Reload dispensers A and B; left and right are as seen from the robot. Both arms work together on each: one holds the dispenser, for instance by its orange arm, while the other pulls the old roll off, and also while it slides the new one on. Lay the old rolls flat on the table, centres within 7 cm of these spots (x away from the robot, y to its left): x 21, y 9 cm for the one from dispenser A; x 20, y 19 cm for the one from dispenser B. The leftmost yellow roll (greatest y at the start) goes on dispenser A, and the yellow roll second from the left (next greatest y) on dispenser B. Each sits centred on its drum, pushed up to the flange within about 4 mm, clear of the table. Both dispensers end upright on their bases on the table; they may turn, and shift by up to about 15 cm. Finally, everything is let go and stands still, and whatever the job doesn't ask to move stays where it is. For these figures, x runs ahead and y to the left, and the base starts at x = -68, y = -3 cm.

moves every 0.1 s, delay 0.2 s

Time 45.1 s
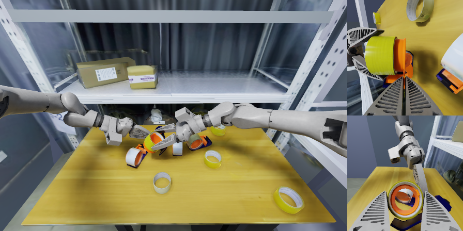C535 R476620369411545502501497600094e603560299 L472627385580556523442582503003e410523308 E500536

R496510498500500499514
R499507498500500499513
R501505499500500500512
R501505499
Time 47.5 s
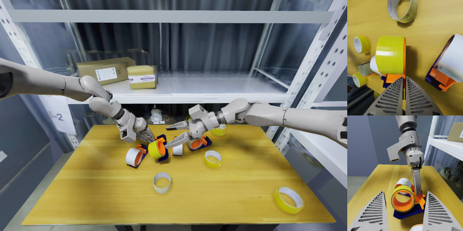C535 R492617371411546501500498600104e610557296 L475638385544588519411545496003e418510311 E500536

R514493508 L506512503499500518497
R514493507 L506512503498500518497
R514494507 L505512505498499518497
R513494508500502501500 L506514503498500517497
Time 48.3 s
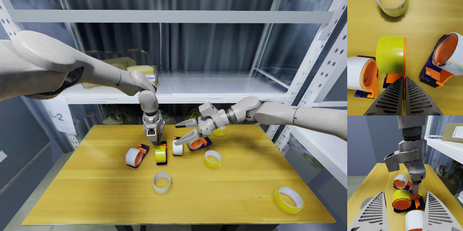C535 R504615374412547504503498600104e613556293 L479648387499599514400500493003e446511319 E500536

R508494505 L498507501
R503495503 L498505501500499500521
R501496503 L498503501500499500521
R500496502 L498502500500500500516
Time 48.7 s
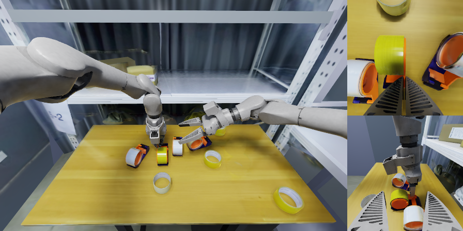C535 R507615376412547505504497600104e614555293 L479650387499599514400500493008e449513319 E500536

R500496502 L498502500
R499496502 L498501500
R499496502 L498501500
R499497500
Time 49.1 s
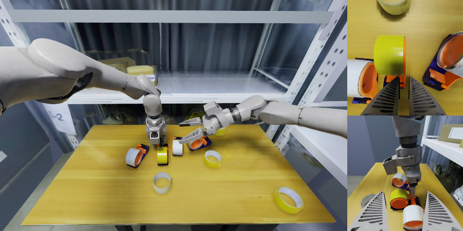C535 R507614376412546506505497600104e614555293 L479651387499599514400500493023e449514319 E500536

R501493500 L499492499
R502488500 L499483497
R505479501 L501466496
R507471502 L501454496
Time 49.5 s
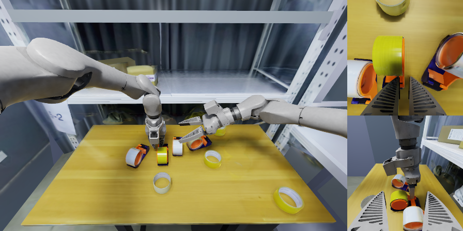C535 R507612376411546505505497600104e615554292 L479649386498599514400499494023e447511319 E500536

R507474502 L502458499
R506481502 L503467500
R503490501 L503482500
R501495501 L503491501
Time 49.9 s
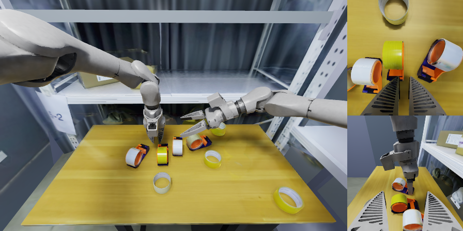C535 R509603376411546505504497600104e617551292 L478635384498599514400499493023e444503317 E500536

R501498501 L502497500
R501498501 L502497500
L503497500
L503498499
hold
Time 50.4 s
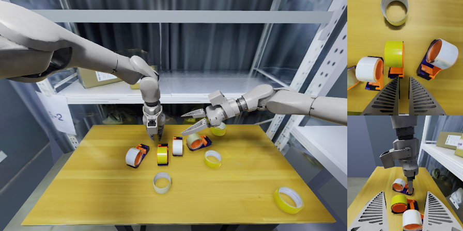C535 R510602376411546506505497600104e617550291 L479633385499599514400500493023e443501316 E500536

hold
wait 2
L499500502e499500500
L496500506502503499500e496500500
L490501510503508499500e491500499
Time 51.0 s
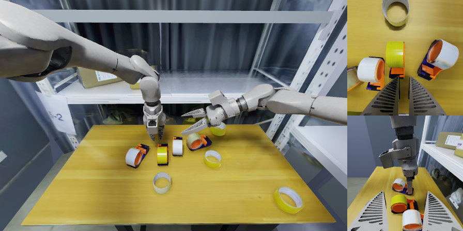C535 R510602376411546506505497600104e617550291 L479632385499599514400500493023e443501316 E500536

L485502511503511499500e487501498
L481503510503513499500e484501498
L475505504502514499500e481501497
L469506498500514499500e480501496
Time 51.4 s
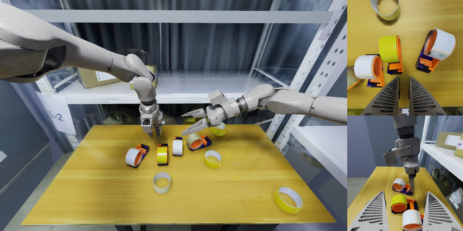C535 R510602376411546506505497600104e617550291 L474632390503598520400501509023e439501315 E500536

L464507492499513501500e480501496
L460507489497512502500e481502495
L461507485496510502500e483502496
L463507484496507502500e485502496
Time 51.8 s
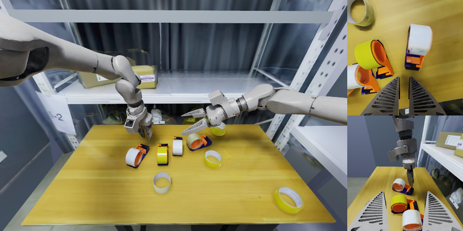C535 R510602376411546506505497600104e617550291 L461634389506598518404501529023e432501314 E500536

L469506485496505502500e489502497
L481503490497503502500e494502498
L491502495e498501499
L497502498
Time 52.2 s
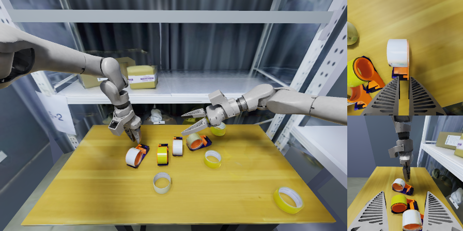C535 R510602376411546506505497600104e617550291 L450636384505599514407499536023e427502313 E500536

L497502498
L497502498
L497502498
L497502498
L498502499
L498502499
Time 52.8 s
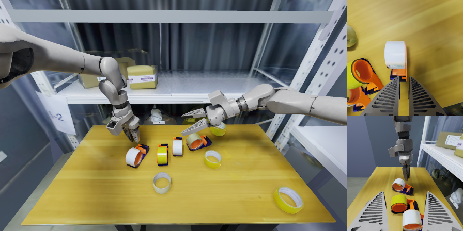C535 R510602376411546506505497600104e617550291 L449636384505599513407499536023e427502313 E500536

hold
hold
hold
hold
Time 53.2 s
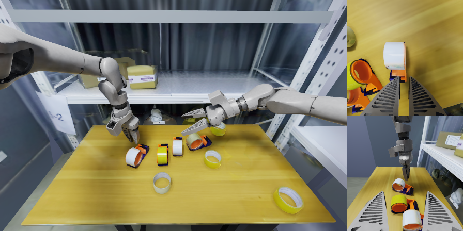C535 R510602376411546506505497600104e617550291 L449636384504599513407499536023e427502313 E500536

L500503500
L500505501500499500500
L500509503500497500500
L500511505501497499500
L500513504501497499500
L499513504500497500500
